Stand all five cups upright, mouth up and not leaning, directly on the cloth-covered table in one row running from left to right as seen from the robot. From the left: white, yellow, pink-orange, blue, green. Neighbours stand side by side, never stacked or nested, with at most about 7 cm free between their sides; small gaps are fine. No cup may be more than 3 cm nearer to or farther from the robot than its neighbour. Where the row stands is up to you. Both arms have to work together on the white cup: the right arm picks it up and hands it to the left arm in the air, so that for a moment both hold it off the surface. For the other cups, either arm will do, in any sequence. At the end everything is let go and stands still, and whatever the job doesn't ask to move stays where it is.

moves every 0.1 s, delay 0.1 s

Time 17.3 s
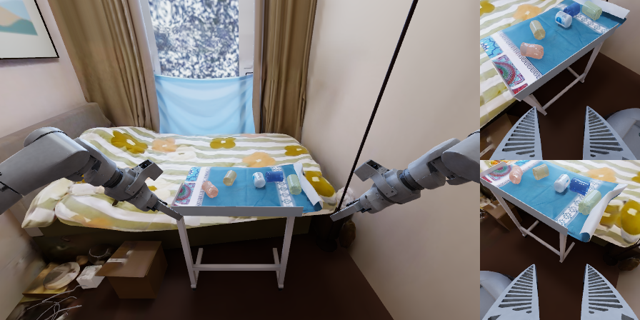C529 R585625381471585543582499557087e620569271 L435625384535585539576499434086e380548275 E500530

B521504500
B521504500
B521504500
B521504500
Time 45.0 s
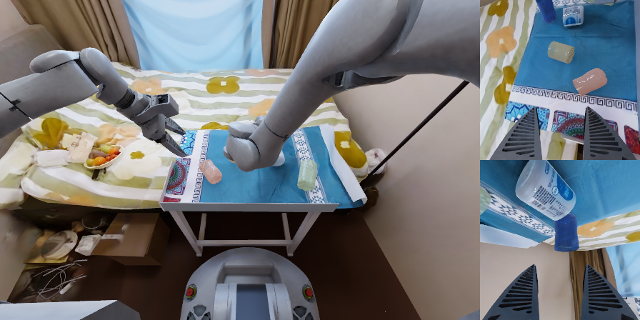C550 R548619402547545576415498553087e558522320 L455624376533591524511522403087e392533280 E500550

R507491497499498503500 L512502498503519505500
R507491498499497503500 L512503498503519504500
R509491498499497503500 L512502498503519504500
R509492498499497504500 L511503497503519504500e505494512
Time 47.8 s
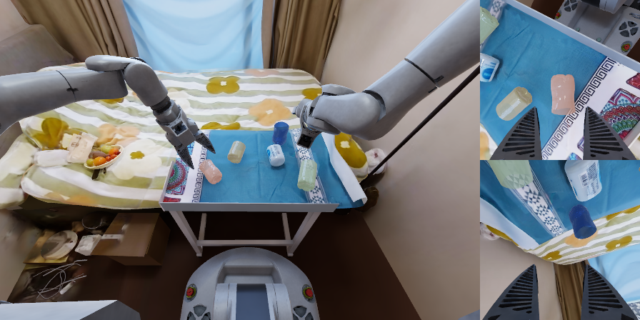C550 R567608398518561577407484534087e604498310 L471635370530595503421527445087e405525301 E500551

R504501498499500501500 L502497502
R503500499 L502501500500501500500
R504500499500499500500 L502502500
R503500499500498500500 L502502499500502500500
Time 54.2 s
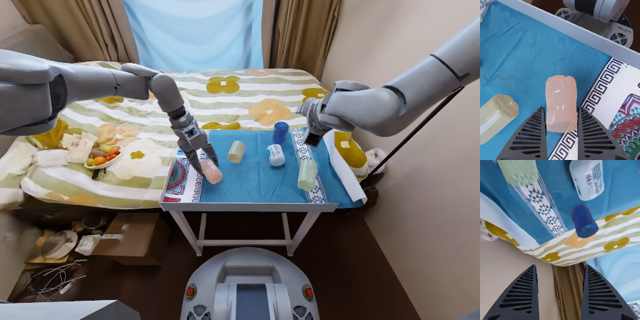C550 R570607397516562577407483533087e610498306 L474650369528595485418515445060e429525318 E500551

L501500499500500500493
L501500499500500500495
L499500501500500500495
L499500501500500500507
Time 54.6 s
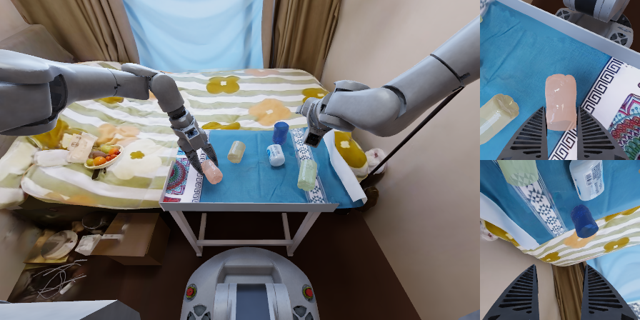C550 R570607397516562577407483533087e610498306 L474650369528595485418515445058e429525318 E500551

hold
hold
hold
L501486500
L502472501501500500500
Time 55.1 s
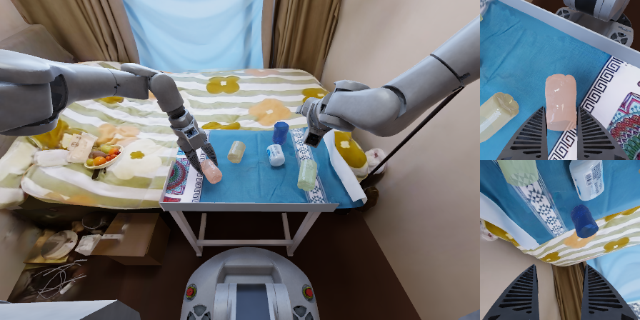C550 R570607397516562577407483533087e610498306 L475649368528595484418515445058e428522317 E500551

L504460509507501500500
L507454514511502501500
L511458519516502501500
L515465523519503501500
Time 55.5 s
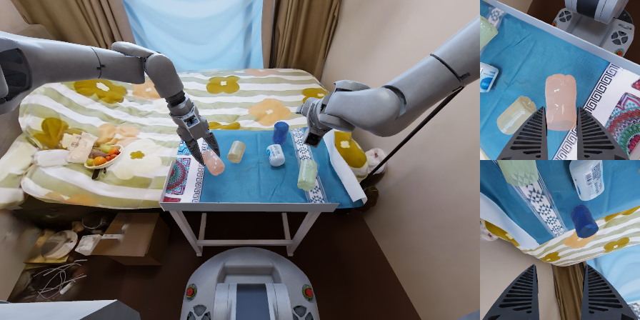C550 R570607397516562577407483533087e610498306 L478635371527596494416520449058e421513313 E500551

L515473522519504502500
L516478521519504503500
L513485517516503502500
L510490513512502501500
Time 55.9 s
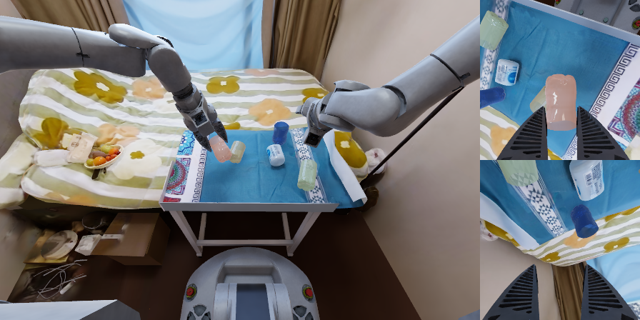C550 R570607397516562577407483533087e610498306 L486625379525595517413530461058e414505308 E500551

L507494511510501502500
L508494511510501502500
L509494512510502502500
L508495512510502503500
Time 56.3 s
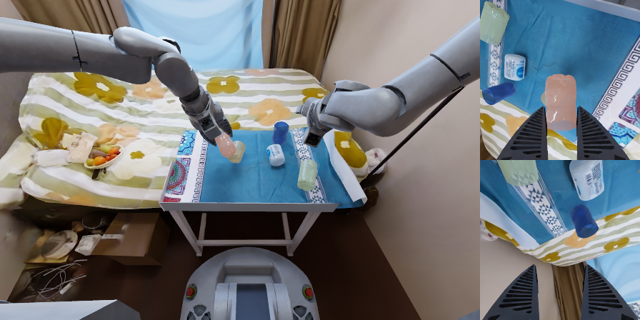C550 R570607397516562577407483533087e610498306 L490622384523592532411533469058e413505307 E500551

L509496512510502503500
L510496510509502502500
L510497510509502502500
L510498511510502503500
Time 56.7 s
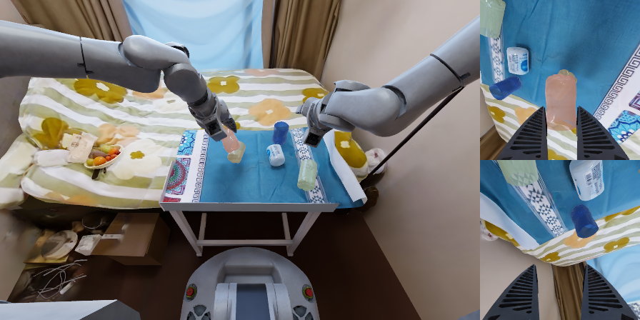C550 R570607397516562577407483533087e610498306 L493621388521588542409534475058e414505307 E500551

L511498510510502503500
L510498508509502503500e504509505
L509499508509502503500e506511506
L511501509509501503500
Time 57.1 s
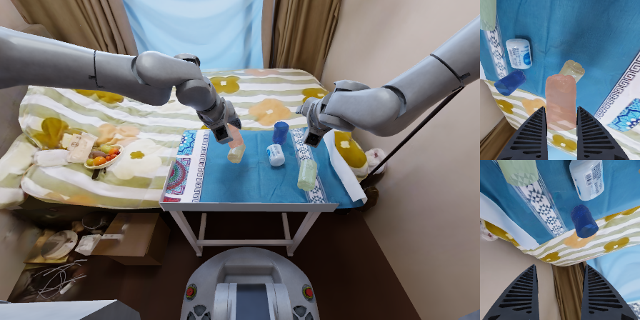C550 R570607397516562577407483533087e610498306 L498619392519582555407533483058e416508310 E500551

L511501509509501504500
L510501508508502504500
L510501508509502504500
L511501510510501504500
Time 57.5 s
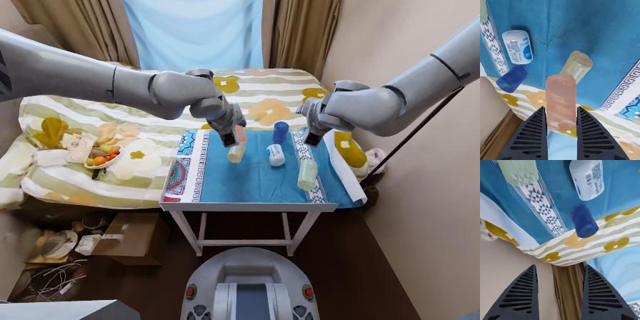C550 R570607397516562577407483533087e610498306 L501619396516576563405530488058e421511313 E500551

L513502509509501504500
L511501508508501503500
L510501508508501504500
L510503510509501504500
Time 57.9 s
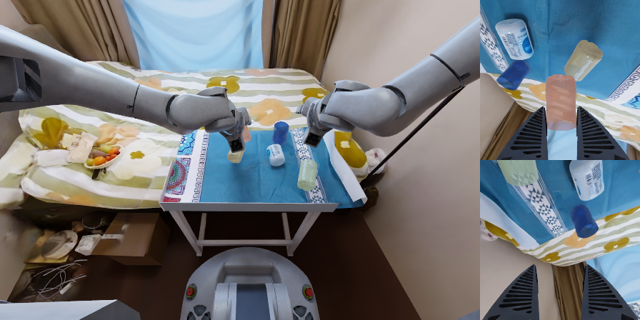C550 R570607397516562577407483533087e610498306 L505619399513568572404526492058e428515317 E500551

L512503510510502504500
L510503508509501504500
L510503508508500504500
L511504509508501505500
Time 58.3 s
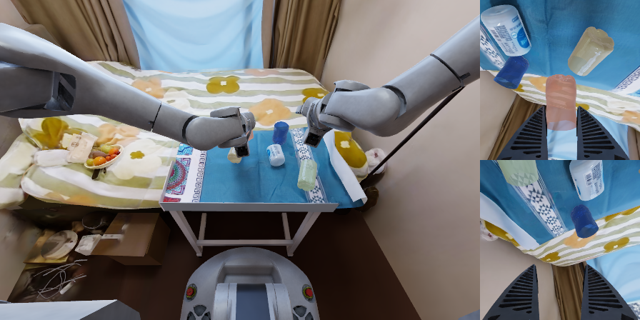C550 R570607397516562577407483533087e610498306 L509621404509558581402520496058e438521320 E500551

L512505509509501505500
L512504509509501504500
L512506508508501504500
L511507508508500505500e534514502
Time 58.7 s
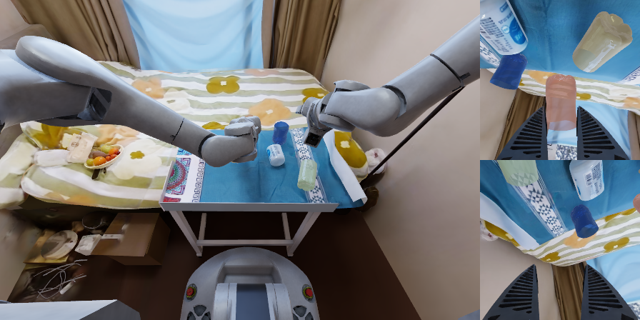C550 R570607397516562577407483533087e610498306 L513622408506549587401514499058e448527322 E500551

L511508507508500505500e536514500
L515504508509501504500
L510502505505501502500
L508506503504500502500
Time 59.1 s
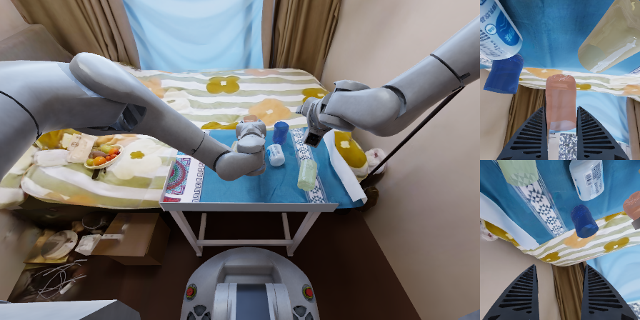C550 R570607397516562577407483533087e610498306 L516625410503541591400508500058e459532322 E500551

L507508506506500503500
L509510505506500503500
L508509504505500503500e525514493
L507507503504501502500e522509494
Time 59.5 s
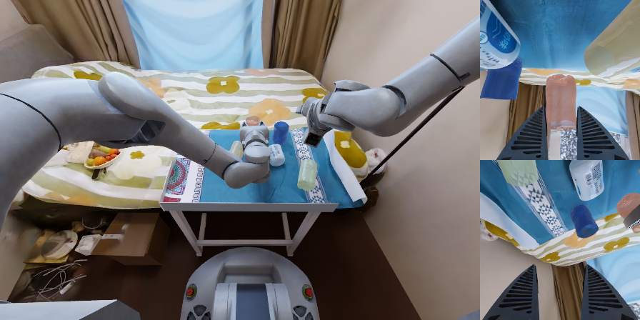C550 R570607397516562577407483533087e610498306 L518629412500534594400503499058e466539320 E500551

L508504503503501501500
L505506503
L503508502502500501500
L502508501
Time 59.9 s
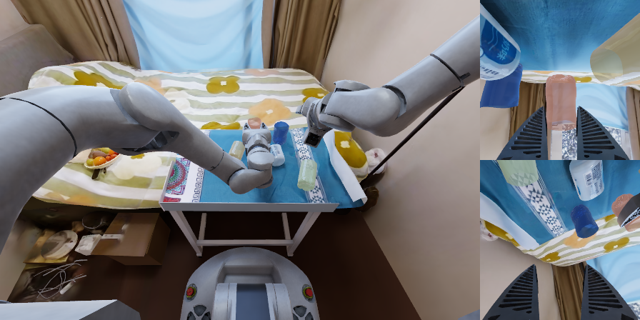C550 R570607397516562577407483533087e610498306 L520632414500531595400502499058e472543318 E500551

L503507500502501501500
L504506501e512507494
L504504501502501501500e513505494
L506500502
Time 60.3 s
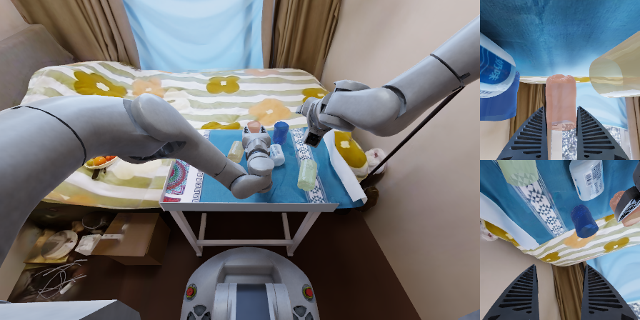C550 R570607397516562577407483533087e610498306 L520635414500530595400501499058e475546316 E500551

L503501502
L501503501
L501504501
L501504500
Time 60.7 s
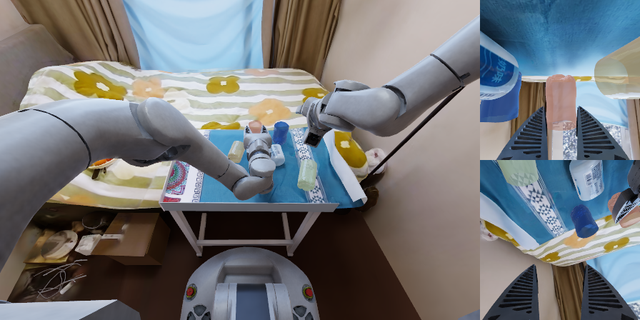C550 R570607397516562577407483533087e610498306 L521636414500529596400501500058e477547315 E500551

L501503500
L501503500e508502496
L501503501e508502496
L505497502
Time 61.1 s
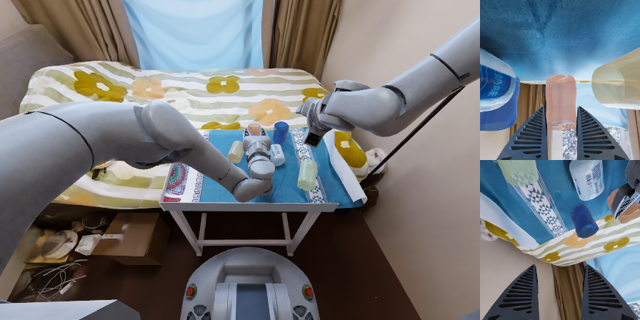C550 R570607397516562577407483533087e610498306 L521638414500529596400500500058e478548314 E500551

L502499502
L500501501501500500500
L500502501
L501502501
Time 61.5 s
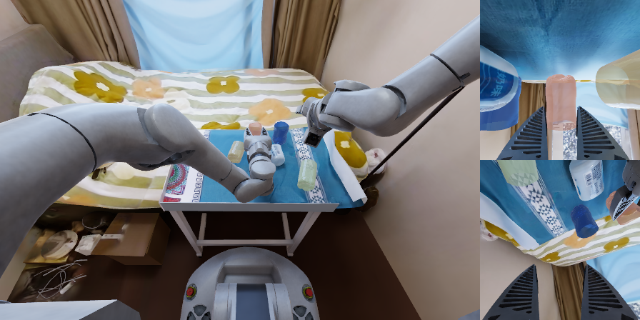C550 R570607397516562577407483533087e610498306 L521638414500529596400500499058e479549313 E500551

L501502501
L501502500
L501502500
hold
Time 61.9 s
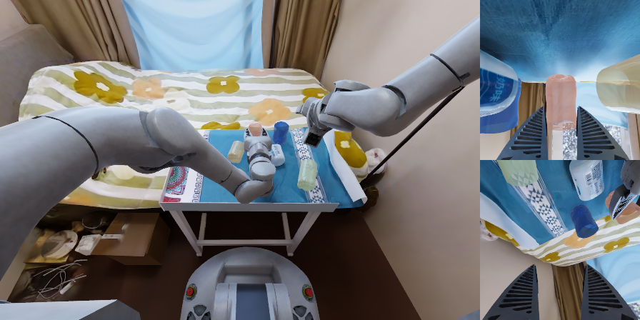C550 R570607397516562577407483533087e610498306 L521639414500528596400501499058e479550313 E500551

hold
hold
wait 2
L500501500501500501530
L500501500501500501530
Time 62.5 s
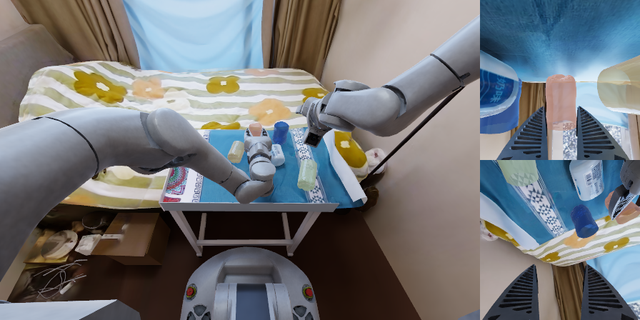C550 R570607397516562577407483533087e610498306 L522639415500528596400500500070e479551312 E500551

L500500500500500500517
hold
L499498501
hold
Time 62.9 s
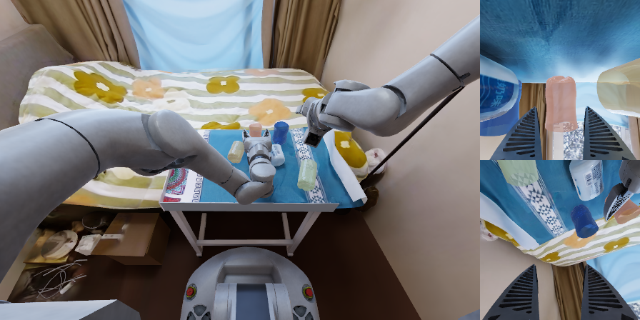C550 R570607397516562577407483533087e611498305 L522639414500528596400500500086e480550312 E500551

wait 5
R500500498499502504500 L500495497
R500502497499505508500 L500490493
R499502497499506509500 L501488492
R500503496499506509500 L500488493
R501503496499506509500 L500487493
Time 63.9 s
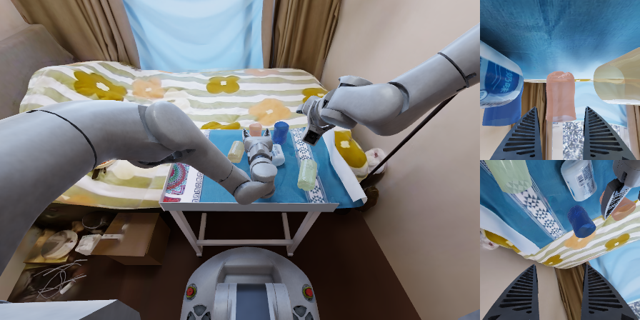C550 R570608397514565575411475539087e614501304 L522636411499528596400500499086e479547314 E500551

R501503495499507510500 L499487492
R500502496500505507500 L500490495
R501503496499506507500 L499490496e505485502
R500503496498507510500 L498488494499501500500e506482503
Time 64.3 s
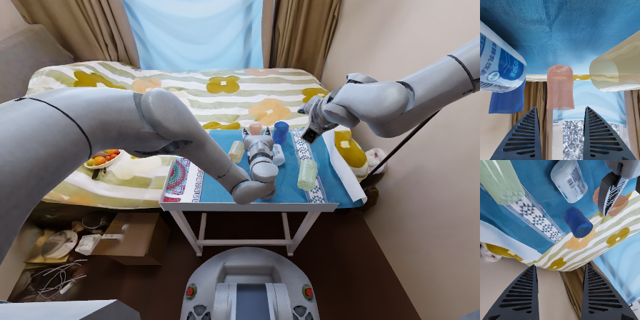C550 R570609395513567573419464547087e619505300 L520632409499528596400500499086e479542315 E500551

R501504496499508511500 L502485493
R501505494498508511500 L499484494
R501505493498509511500 L498486494
R501504495499508510500 L499487495
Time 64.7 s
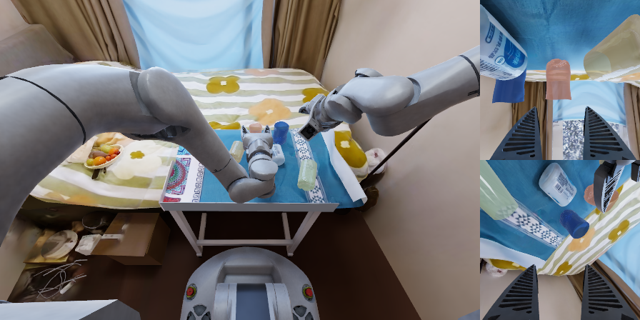C550 R570610394511570570430455555087e622510298 L520627406500529596400500500086e480536317 E500551

R501505494498509510500 L498487495499501500500
R501505494497510511500 L497487495
R502505495498508509500 L497488497e503483501
R503506494498509509500 L497488497499501499500e504482500
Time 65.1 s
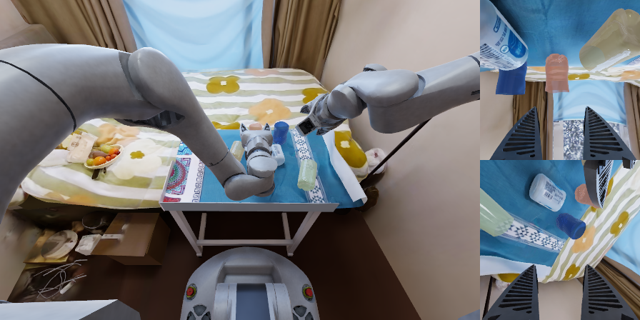C550 R570612392508574567446447565087e626517295 L519622404500530595400500500086e479529318 E500551

R501505493498511511500 L498486495
R502505494498508509500e506517492 L498488497
R503507493497508509500e506518492 L495490498499500500500
R502507492497511511500 L493489497498500500500
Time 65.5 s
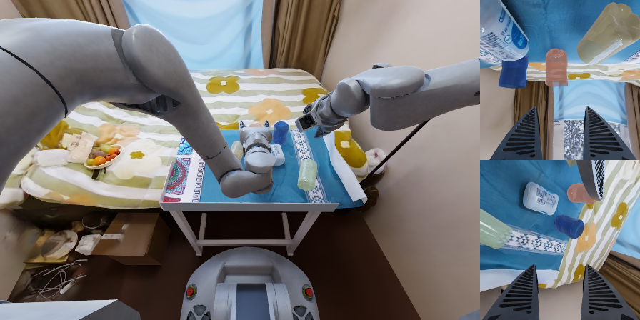C550 R570612390506576564463442572087e628523292 L518618402502532595400501502086e480523318 E500551

R503508493498508507500 L495492498
R503508493497509508500 L494492499498500500500
R500505493496512512500 L493490497497501500500e498479500
R504508492496514512500 L492488498e499477499
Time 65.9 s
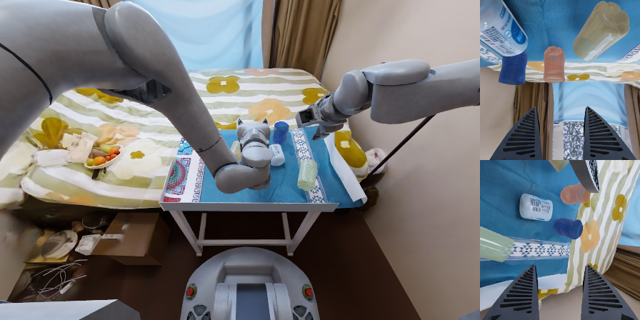C550 R569613388503580561483441579087e629529291 L516615401502536593400501502086e477517319 E500551

R505510491496515512500 L494486498498501500500
R505511491496515512500 L492489497497501500500
R506512490495514511500 L491489499497501500500
R506512489494515511500 L490491499e493480499
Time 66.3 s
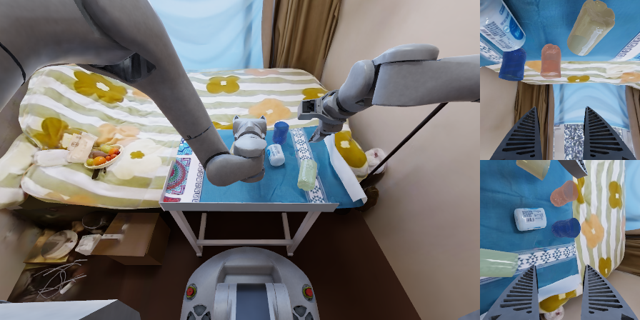C550 R570615386501582557507443582087e629534290 L514611400504538592400501503086e475510319 E500551

R505511491495515511500 L490491499497501500500e494481498
R505512490494515510500 L492491498497501499500
R505513489494515510500 L490491499497501499500
R504512491494515510500 L490493499497501500500
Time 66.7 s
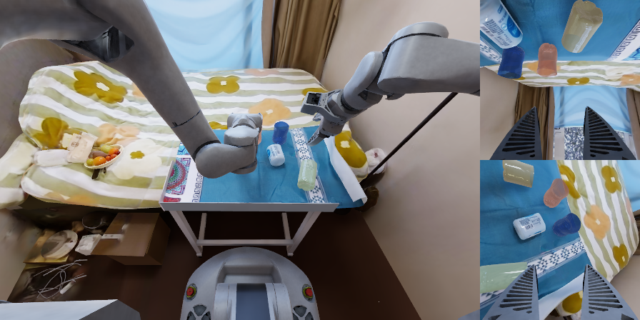C550 R570617384498586551534452581087e628540290 L510607399505542591400502505086e470503319 E500551

R504514489494515509500e497505502 L489493500497500500500
R503512490494515509500e498501502 L490494499497501500500
R503502498496516509500 L489495499496501500500
R502503497495516509500 L487495500496500500500
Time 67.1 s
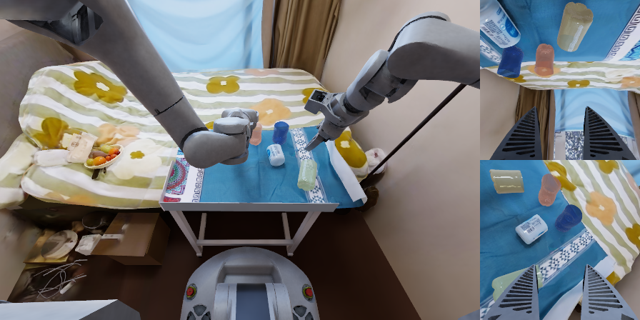C550 R571619380495589545560467573087e626543290 L506605398507547588400502507086e463496318 E500551

R503510491494515509500 L488494500497501499500e485484495
R503508493494515509500e503495498 L489496499496501499500e485485495
R503507494494516508500e504490498 L488496499496501500500
R504497503497517508500 L488496500496501500500
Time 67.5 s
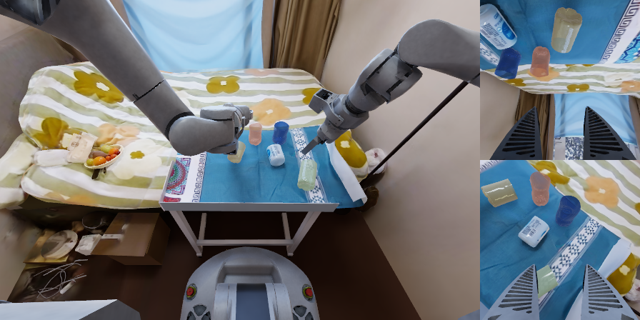C550 R570624375492593537576482562087e626545290 L503604398508551586400503508086e457491317 E500551

R503500501496517508500 L487498500496501500500
R504505496494517507500 L486499500496501500500
R504505496494516507500 L486500499496500499500
R503504497495516507500e504493497 L485500499496500499500
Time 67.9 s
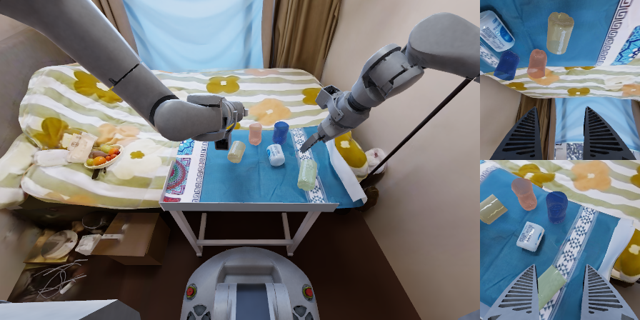C550 R571625374489594532590496542087e627543289 L498603398510555583401504510086e449486314 E500551

R504504496494517507500e505492496 L485501499495501500500
R504499501495517506500 L485501500495501500500
R504502499495517506500 L484501500495501499500
R502505496494517506500 L483503500495501499500
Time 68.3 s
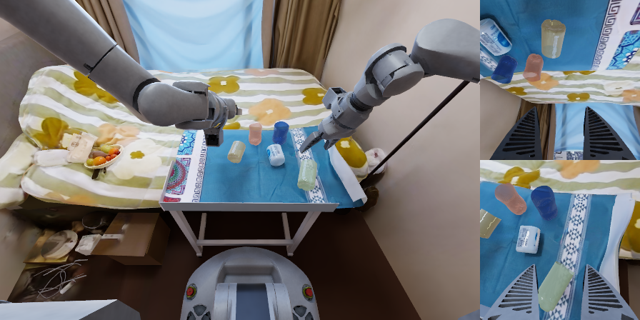C550 R571627372486596526598510517087e628542288 L493603397513561578401506511086e441481311 E500551

R503507494493517505500 L483503501495501500500
R503505496496510503500 L489502501497501500500
R503505497496508502500e503491499 L490502501497501499500e483500494
R501506495495510503500e502490500 L488504500496501499500e480501493
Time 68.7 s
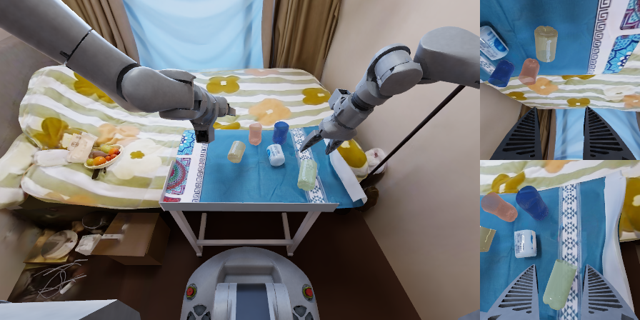C550 R572631368485597519599516498087e629542287 L488605397514566574401507513086e435479308 E500551

R500495505498511503500 L488502500496501499500
R501500501497509503500 L489502501497501500500
R502503498497507502500 L488503500497500500500
R502504497497506501500 L490504499497500500500
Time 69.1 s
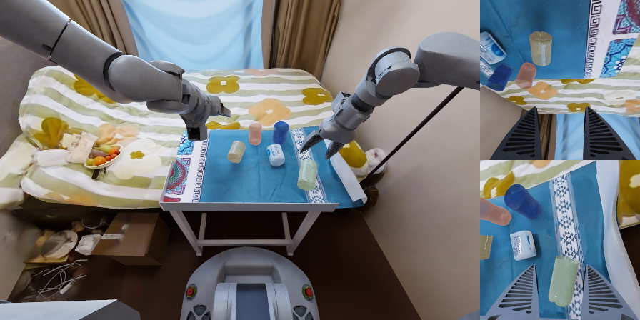C550 R572630369483597518597520484087e630540287 L484606397515569571401508514086e429479305 E500551

R501505496497505501500e502490500 L491503500497501499500e486503495
R501505497498505501500e502488501 L492503500497501499500e485504495
R499493508501504501500 L493502500
R498497503500503501500 L495502500498501500500
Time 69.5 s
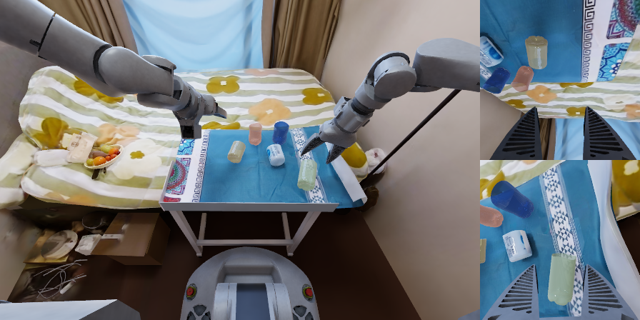C550 R572632368483597516595521477087e630538286 L481607397516572568401509515086e426479304 E500551

R499501499 L494502500
R500502498 L494501500498500500500e490502496
R500503498499501500500e500490502 L495501499e489504495
R500504498e500489503 L494502499498500500500
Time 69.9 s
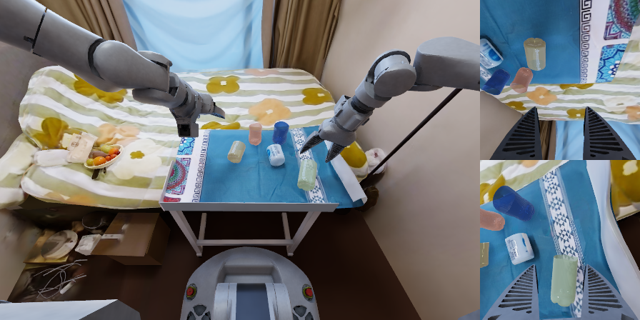C550 R572633367483597515595521475087e630537287 L479607397517573566402509515086e424479303 E500551

R498493508 L495502499
R498497503500501501500 L497500500498501499500
L497501499
R499501500 L495501499
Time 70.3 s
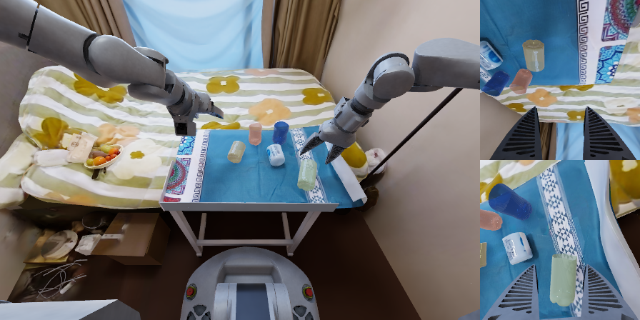C550 R572633368482597515594521474087e630535287 L478607397518574564402510516086e422479302 E500551

R499502499e500491502 L496501499e492505497
R499502499499501500500e500489502 L497501499499500500500e491505497
R498493506 L496503499
R499497504 L496503499498500500500
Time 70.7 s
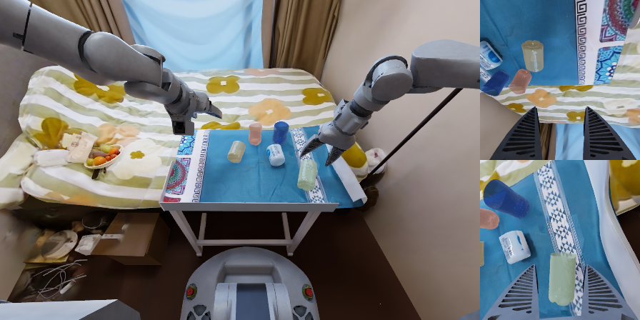C550 R572634367483597514594521473087e630533288 L476607397518575564402510516086e420480301 E500551

L497502500
R499501500500501501500 L498500500
L498500499499501499500
R500502499e500491501 L497501499e493503497
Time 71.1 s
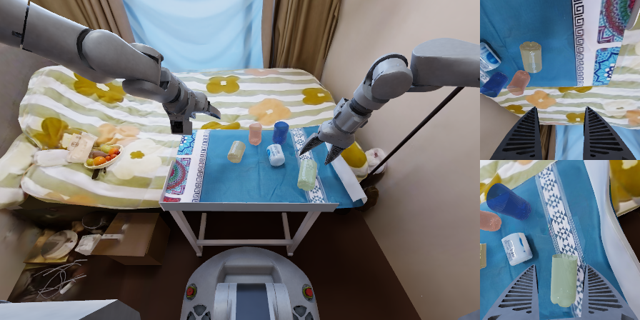C550 R572634368482597515594522472087e630532288 L476607397519576562402511517086e419480300 E500551

R500502498e500491502 L497501499
R498493506
R498496503
hold
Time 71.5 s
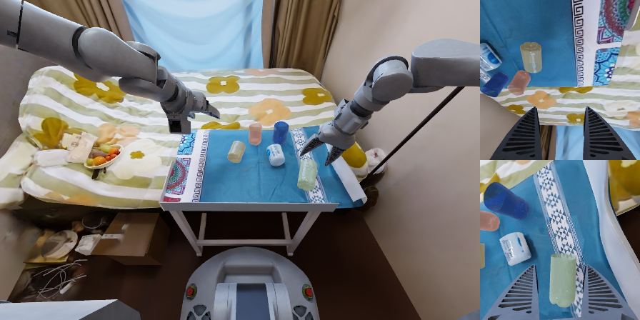C550 R572635368482597515593522472087e630530288 L475607397519576562402511516086e418481300 E500551

hold
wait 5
R500506499497501500500
R500512499494501500500
R500515497493499499500
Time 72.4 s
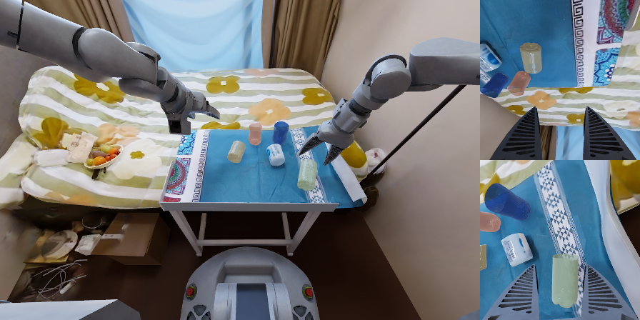C550 R571635368481597513593522470087e629530290 L475608397519576562402511517086e418481300 E500551

R500513496494499499500
R500512497495499499500
R501511497496500499500
R500511496496500500500
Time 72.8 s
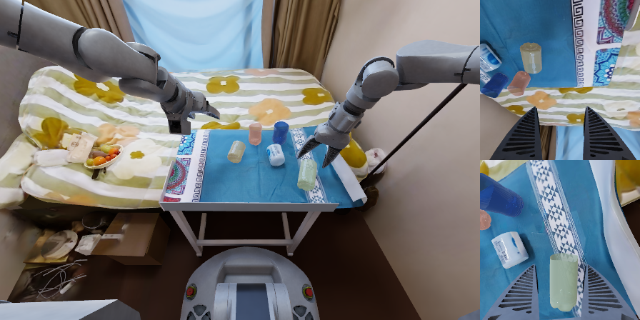C550 R571640368482598505593519469087e624531296 L475608397519576562402511517086e418481300 E500551

R500510496496499500500e491498510
R500509497496499500500e491497510
R498503503
R499504501498500500500
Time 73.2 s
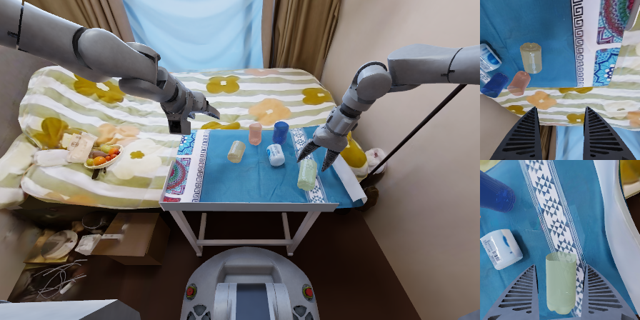C550 R571643367482598501593517468087e621532299 L475608397519576562402511517086e418481300 E500551

R500505498
R500506497
R500506496
R501506497
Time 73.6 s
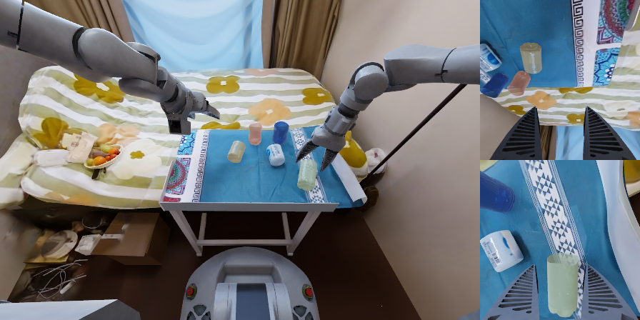C550 R570645367482598499593517468087e620532301 L475608397519576562402511517086e418481300 E500551

R501505499
R502505499499500499500
R502505499
R501505498
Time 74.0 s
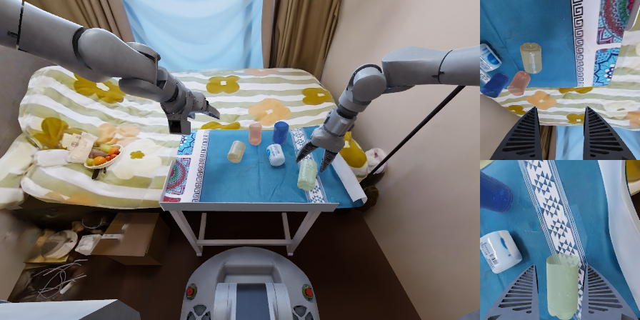C550 R570646368482598499593516468087e619533301 L475608397519576562402511517086e418481300 E500551

R501505497
R500505497
R500505497499499500500
R501505498
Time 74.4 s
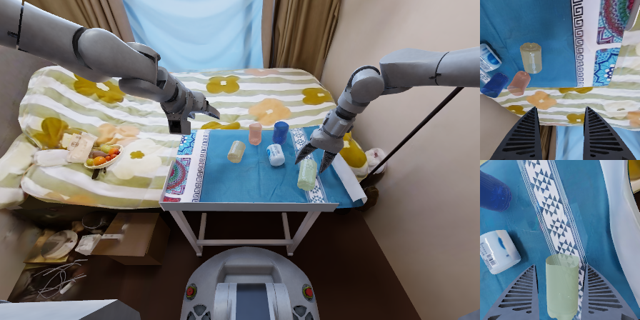C550 R570647368482598498593516468087e618534302 L475608397519576562402511517086e418481300 E500551

R501505498
R501505498
R501505498
R501504498
